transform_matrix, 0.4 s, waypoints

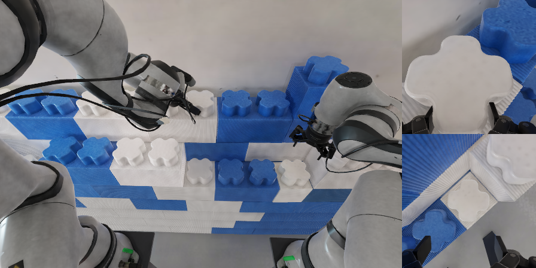R 357 -373 998, 13 -11 -99, -65 -76 0, 89. L 513 70 1070, 39 -49 -78, -73 -68 6, 70. Camera -106 2 1603, 67 4 -74, 4 -100 -2
right matrix: 0.751 -0.646 0.132 0.357 -0.638 -0.763 -0.106 -0.373 0.169 -0.004 -0.986 0.998; gripper: 0.089
left matrix: 0.564 -0.730 0.386 0.513 -0.546 -0.681 -0.488 0.070 0.619 0.065 -0.782 1.070; gripper: 0.070

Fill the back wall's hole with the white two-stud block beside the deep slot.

right matrix: 0.751 -0.647 0.132 0.357 -0.638 -0.763 -0.106 -0.373 0.169 -0.005 -0.986 0.998; gripper: 0.090
left matrix: 0.564 -0.723 0.400 0.514 -0.546 -0.689 -0.476 0.074 0.620 0.050 -0.783 1.075
